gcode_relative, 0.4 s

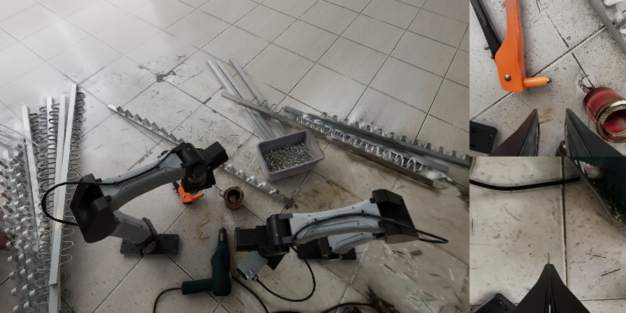R -44 -76 83, -15 9 -98, 64 77 -2, 1. L 181 135 125, 16 6 -98, 34 -94 -1, 26. Camera -154 0 911, 50 2 -87, 3 -100 0

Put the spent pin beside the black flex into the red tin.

T1 G91 G1 X33.4 Y13.3 Z7.5 A-0.6 B-0.1 C-12.3 S0.0
T2 G91 G1 X6.8 Y44.9 Z8.7 A0.2 B-0.3 C1.1 S25.6
